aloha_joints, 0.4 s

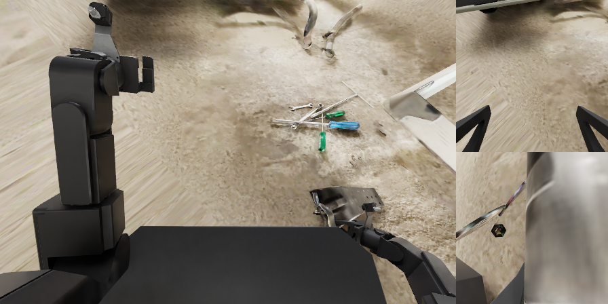R joints 9 23 -15 -44 -27 59 19, 343 -335 38, 51 56 -65, 21 -82 -54, 6. L joints 18 -10 1 112 4 -2 -73, 605 255 449, 83 6 -55, -1 -99 -13, 99. Torso joints 326. Base. Camera 220 27 755, 49 0 -87, 0 -100 0
[0.308, -0.176, 0.016, 1.963, 0.076, -0.044, -1.281, 0.99, 0.150, 0.404, -0.260, -0.769, -0.480, 1.026, 0.339, 0.06, 0.326, 0.000, 0.000, 0.000]

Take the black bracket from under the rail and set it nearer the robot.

[0.308, -0.176, 0.016, 1.963, 0.076, -0.044, -1.281, 0.99, 0.141, 0.408, -0.254, -0.756, -0.477, 1.028, 0.336, 0.00, 0.326, 0.000, 0.000, 0.000]
